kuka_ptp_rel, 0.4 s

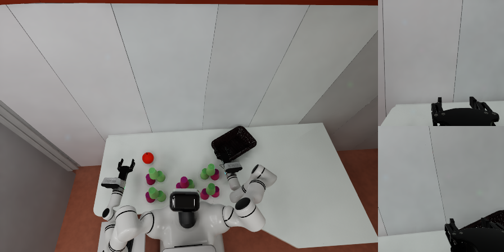R joints 47 86 -25 92 135 95 163, 446 -232 200, 98 14 -15, 11 -98 -17, 62. L joints 25 -106 -87 -88 35 -26 116, 397 359 219, 98 -13 -16, -12 -99 6, 62. Camera -153 -14 1431, 54 -2 -84, -6 -100 -2

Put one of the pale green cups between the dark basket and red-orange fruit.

R: PTP_REL {A1 12.85, A2 -7.60, A3 0.31, A4 20.10, A5 13.75, A6 -5.70, A7 -15.05}
L: PTP_REL {A1 -6.21, A2 24.64, A3 16.04, A4 -12.59, A5 -0.10, A6 20.56, A7 -16.33}
